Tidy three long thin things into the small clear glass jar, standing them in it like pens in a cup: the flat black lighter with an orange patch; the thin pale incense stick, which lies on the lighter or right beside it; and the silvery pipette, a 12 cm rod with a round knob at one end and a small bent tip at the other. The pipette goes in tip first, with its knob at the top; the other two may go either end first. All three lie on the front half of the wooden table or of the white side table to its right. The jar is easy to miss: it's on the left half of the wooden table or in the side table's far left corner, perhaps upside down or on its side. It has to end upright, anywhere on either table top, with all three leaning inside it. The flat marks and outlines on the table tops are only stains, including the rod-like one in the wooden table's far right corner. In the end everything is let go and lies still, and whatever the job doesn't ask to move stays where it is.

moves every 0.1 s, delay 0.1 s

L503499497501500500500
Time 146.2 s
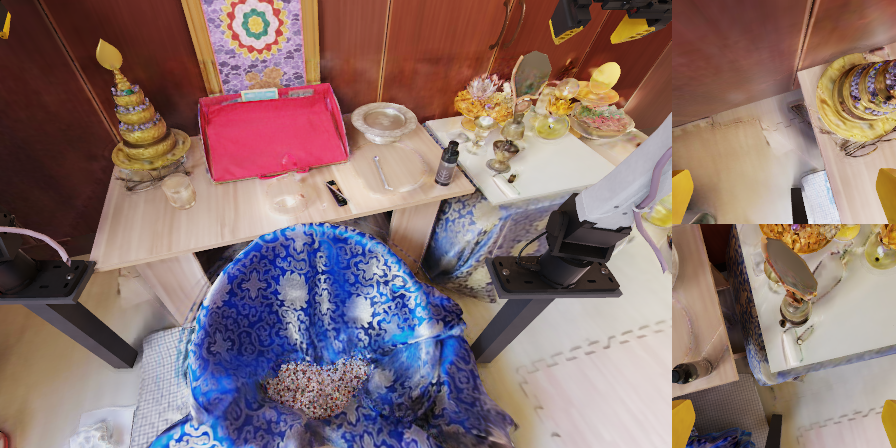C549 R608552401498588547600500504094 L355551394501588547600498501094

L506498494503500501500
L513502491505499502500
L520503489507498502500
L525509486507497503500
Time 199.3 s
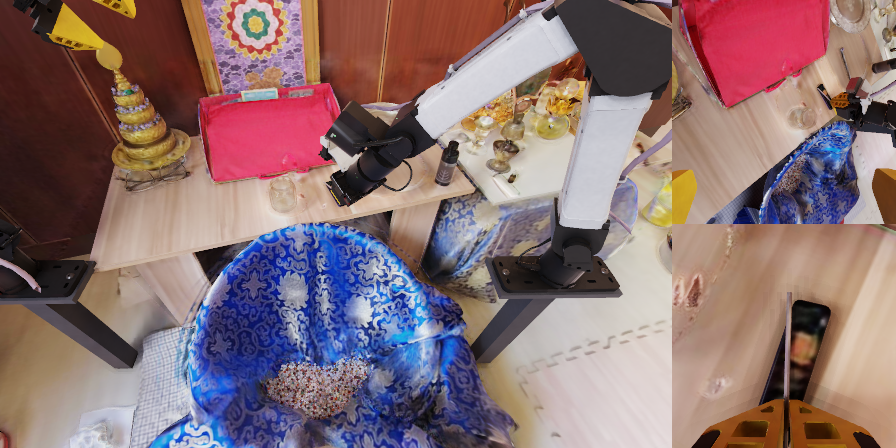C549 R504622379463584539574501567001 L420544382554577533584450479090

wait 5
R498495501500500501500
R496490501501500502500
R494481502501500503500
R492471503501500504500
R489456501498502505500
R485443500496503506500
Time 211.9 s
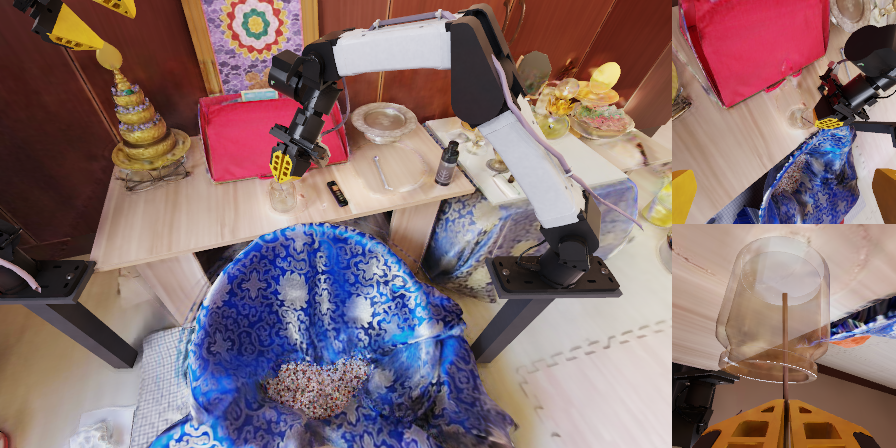C549 R474607370455576454580511441005 L420544382554577533584450479090

R499498499500500500513
R499498499
R499498499
R499498499
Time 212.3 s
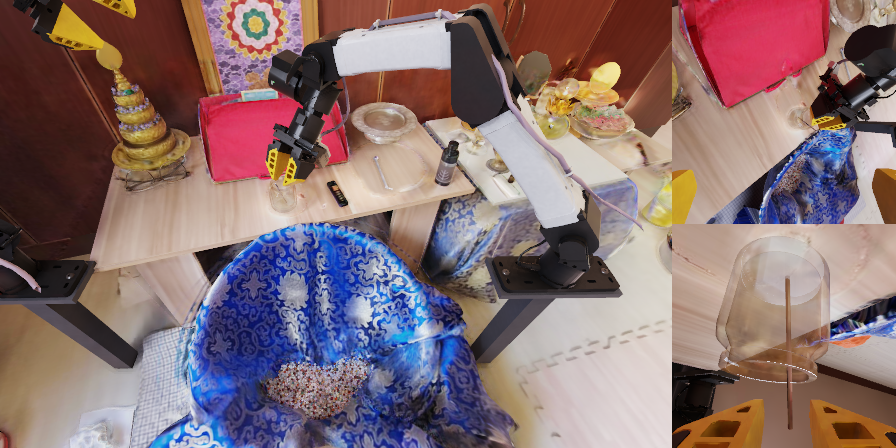C549 R474607370455576454580511441022 L420544382554577533584450479090

R499498499
R499498499
R499498500
R499498499
R499498500
R499498500
R499498500
R499498500
R499498500
R499498500
R499498500
R499498500
R499498500
R499498500
R499498500
R499498500
R499498500
R499498500
R499498500
R499498500
R499498500
R499498500
R499498500
R499498500
R499498500
R498493501501500502500
R497488503501500503500
R500479505501500503500
R502470508501500503500
R508461513504498503500
R513455517506497503500
R515468516513493502500
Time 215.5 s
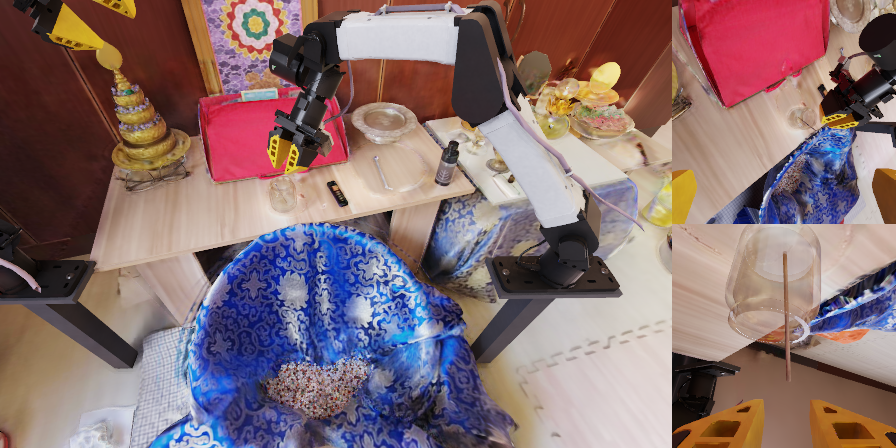C549 R476600371456577453580510441022 L420544382554577533584450479090

R516484514519489501500
R518498509522486498500
R519499507525485498500
R521498505525484498500
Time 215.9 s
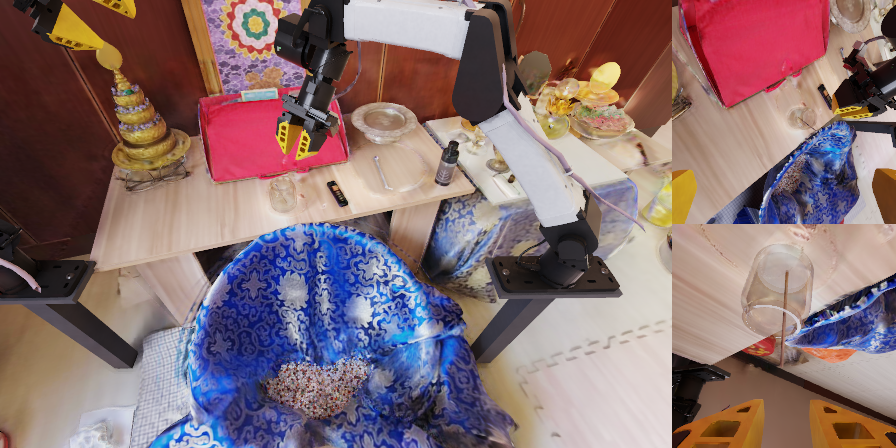C549 R482595376462584461585516450022 L420544382554577533584450479090

R523495503526483497500
R520494501526482498506
R520495500526481497506
R520497501526482496508
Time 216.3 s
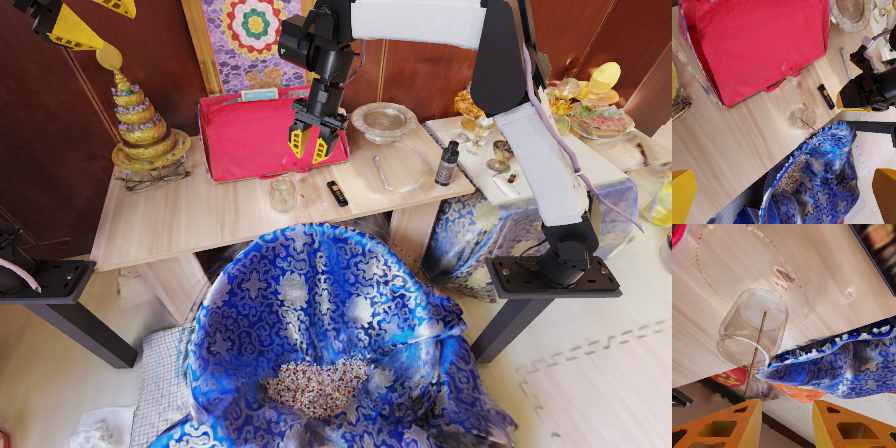C549 R488598377471592475593521468026 L420544382554577533584450479090

R520498503526482496505
R520498503526482495508
R520498503525482495506
R520498504525482495508
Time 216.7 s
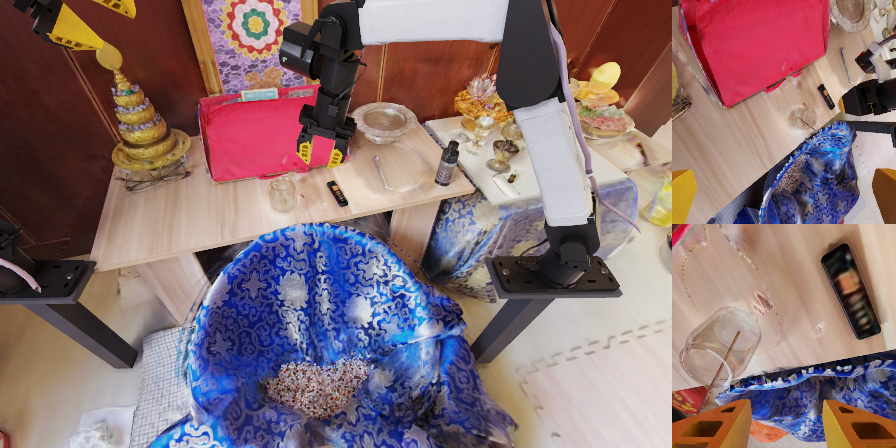C549 R494601377479597492597520490036 L420544382554577533584450479090

R520499504525482495505
R520499504526483494506
R521500503526483494500
R521501503525483494500
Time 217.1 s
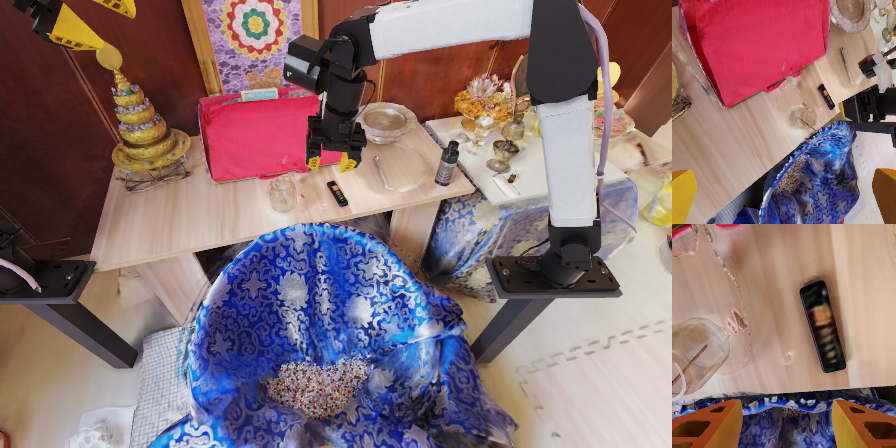C549 R499605378484598511598515511045 L420544382554577533584450479090

R521502503525483493500
R518507502521486494500
R514510500517489495500
R512510500514492496500
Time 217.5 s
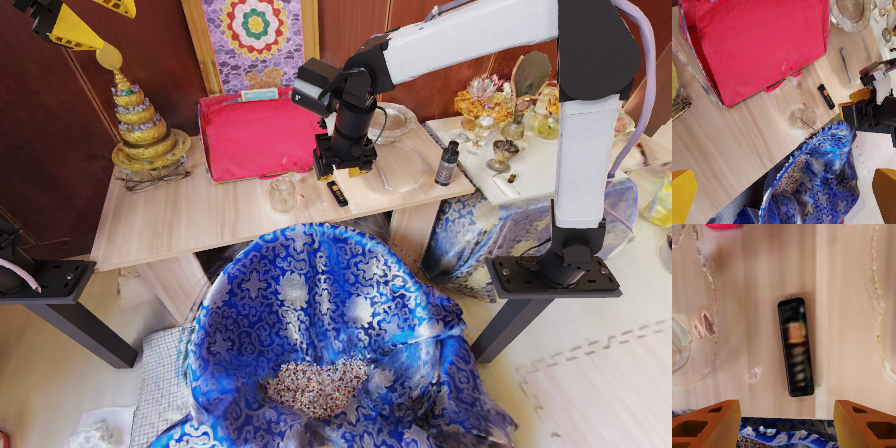C549 R503609378485595527596507528046 L420544382554577533584450479090

R509505500511494497500
R507501499508496499500
R504499499506498500500
R503499497505499501500
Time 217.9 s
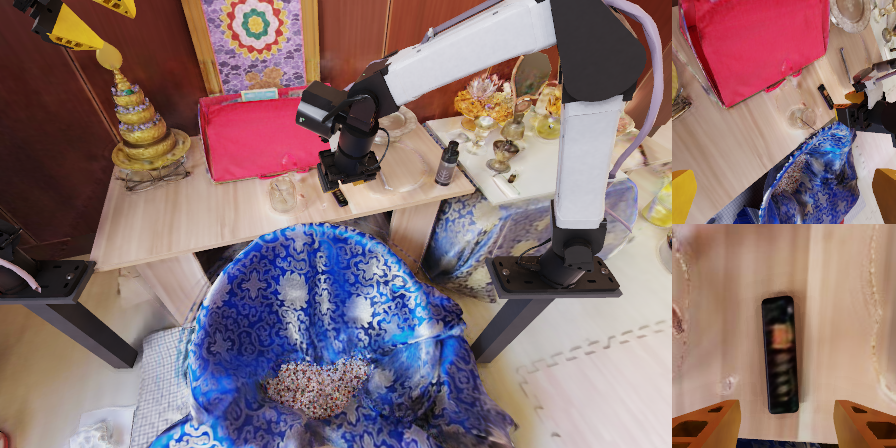C549 R505615378488593534594500535046 L420544382554577533584450479090

R502499497504499501500
R503501496504499501500
R503502497504499501500
R503503497503499500500
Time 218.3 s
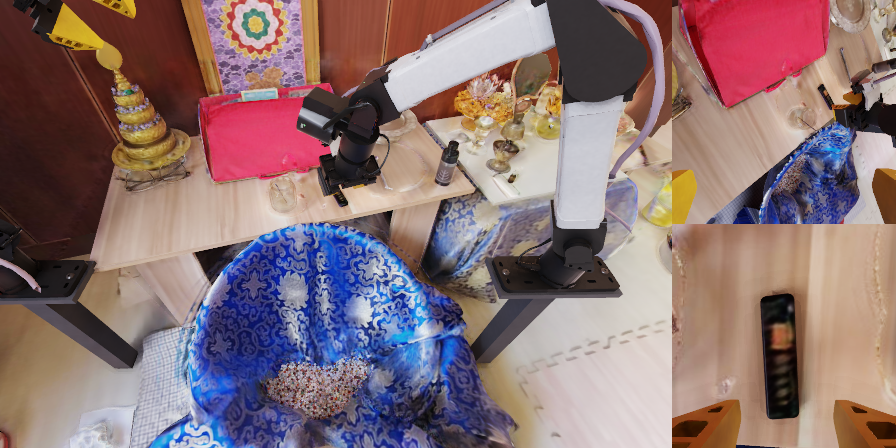C549 R505617377487592536594500535046 L420544382554577533584450479090

R503500497503499500500
R503498497
R503498497
R503498498
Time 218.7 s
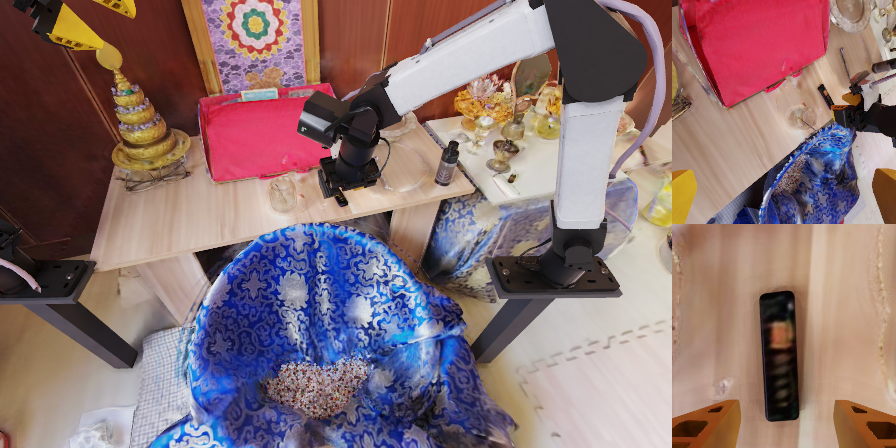C549 R505618377487592536593499535046 L420544382554577533584450479090

R503498498
R503498498
R503498498
R503497498
R502496498
R500494499
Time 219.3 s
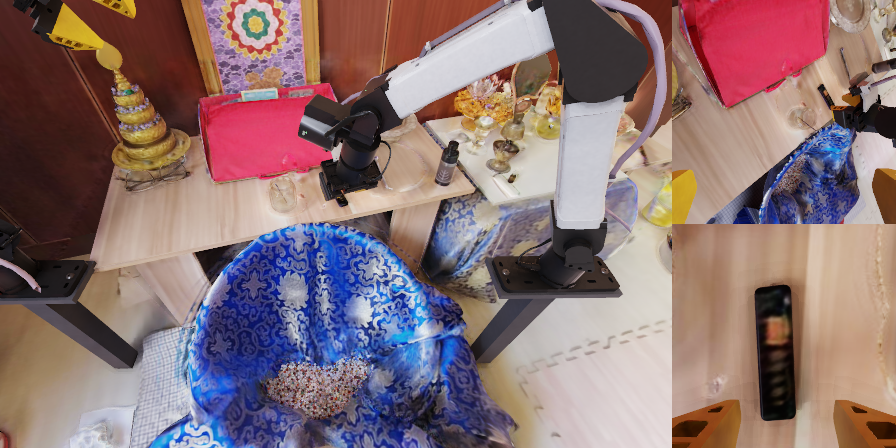C549 R506619377488592537593498536046 L420544382554577533584450479090

R499494500
R499494500
R499494500
R499494500
R499494500
R500494500
R500495500
R500497500
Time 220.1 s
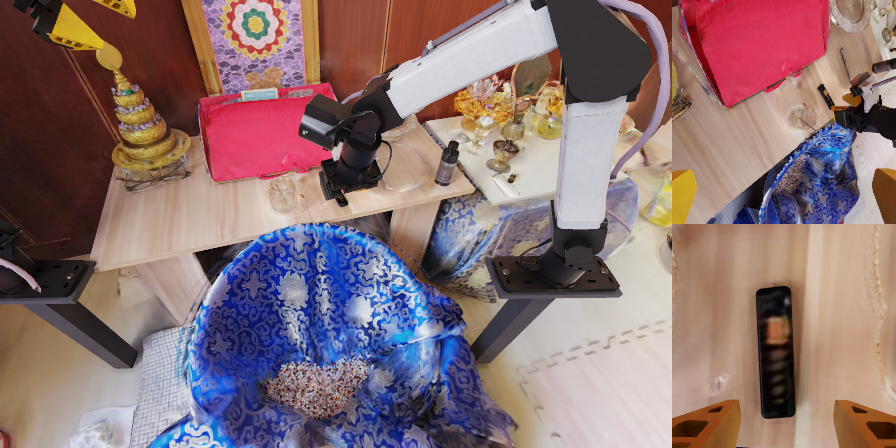C549 R506618377487592538593498536046 L420544382554577533584450479090

hold
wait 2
R500501499
R500503499
R500506498500499500500
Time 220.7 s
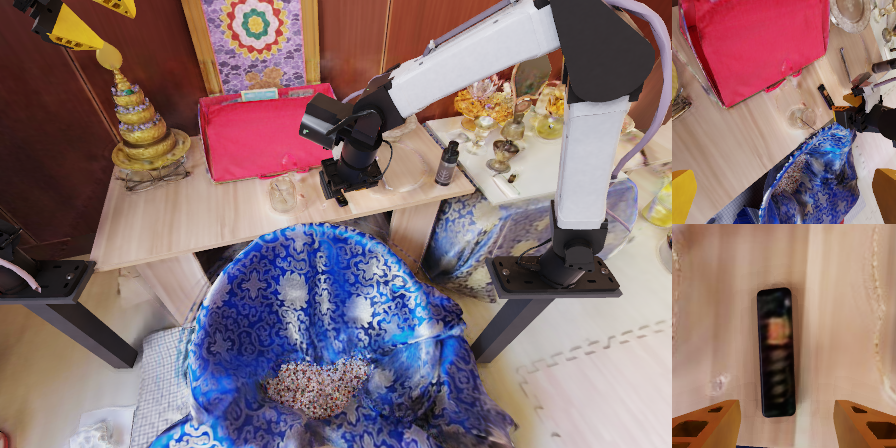C549 R506618377486591538593499536046 L420544382554577533584450479090

R500508498
R500508498499498499500
R501509498
R501511497
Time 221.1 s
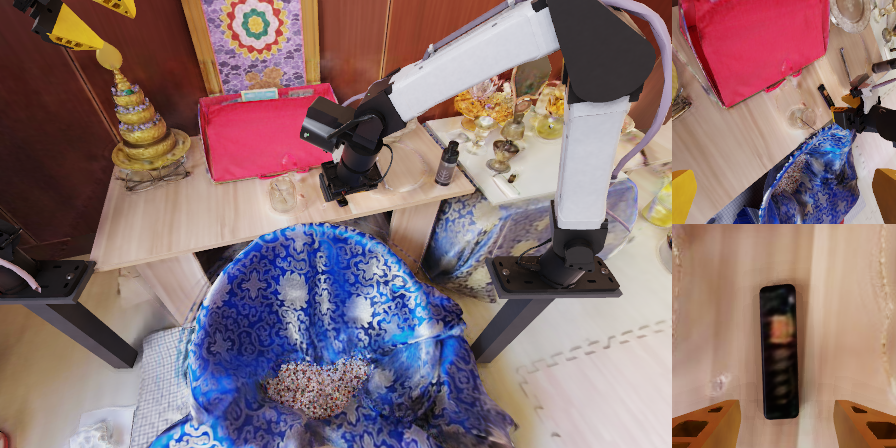C549 R506619376485591539593499537046 L420544382554577533584450479090

R501512497499498499500
R501513497
R501514497
R502514497
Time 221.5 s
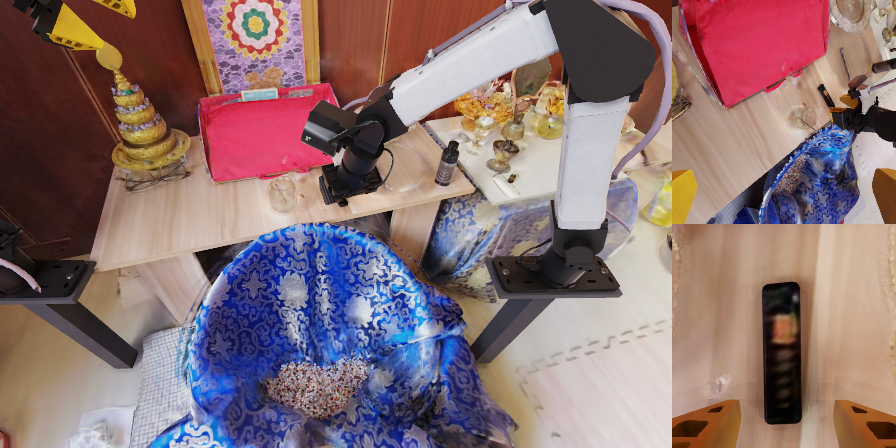C549 R505621376484591539592500538046 L420544382554577533584450479090

R502514497498499498500
R502516497498499497500
R502517498498499497500
R502519498498500497500
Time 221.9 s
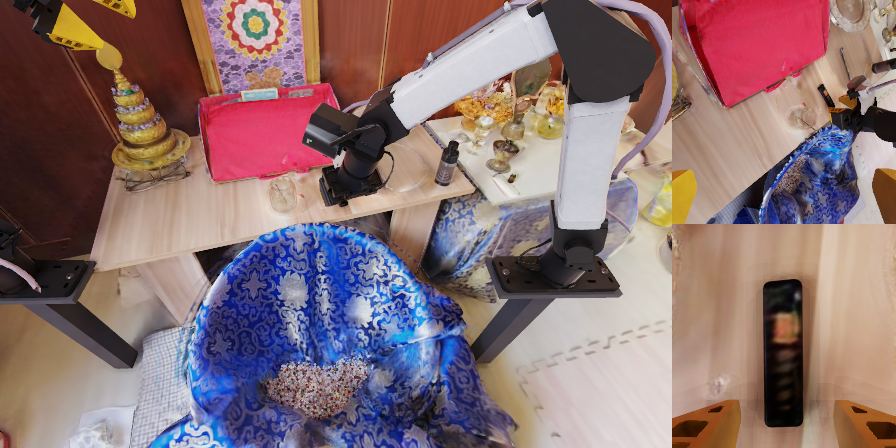C549 R505621376482590540592501539046 L420544382554577533584450479090

R503522497498500496500
R504524497497500496500
R505526497497500495500
R505526497497500495500
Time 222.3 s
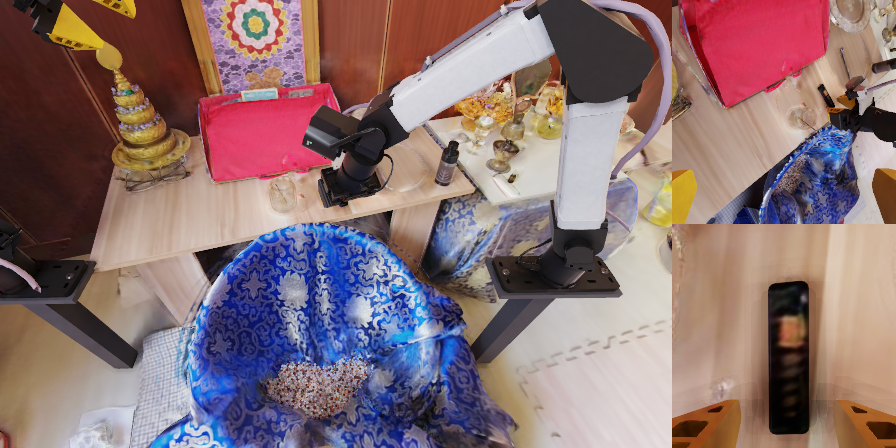C549 R505623376481590540592502539046 L420544382554577533584450479090

R504526497497500496500
R505526497498500496500
R505526497497500495500
R506527497497500495500
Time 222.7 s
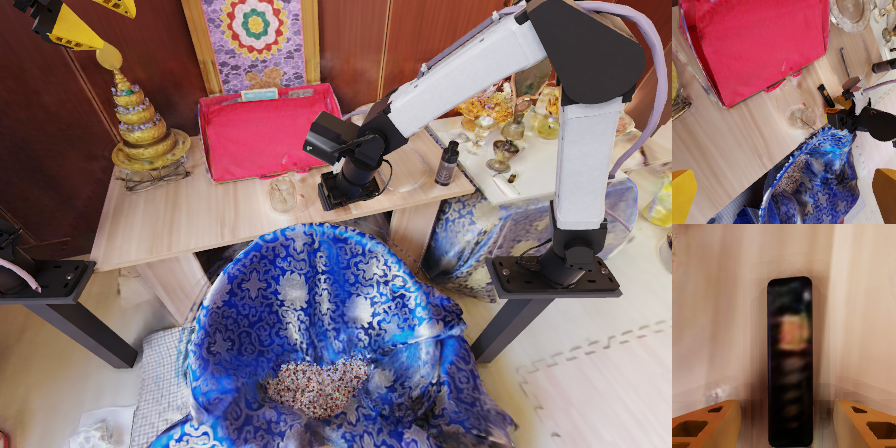C549 R504625376481589540592502539046 L420544382554577533584450479090

R500500500500500500500
R500500500
hold
hold
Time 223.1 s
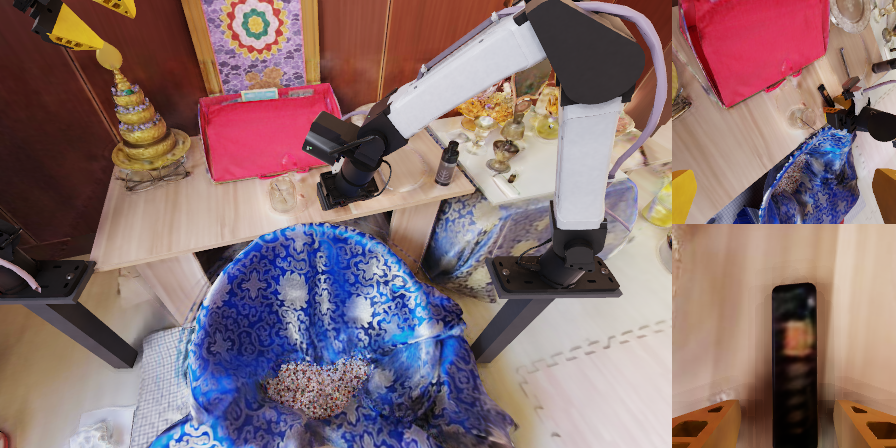C549 R503625377480589541592503539046 L420544382554577533584450479090

R501501500500500499460
R501501500500500499460
R501501500499500500477
R501501499499500500480
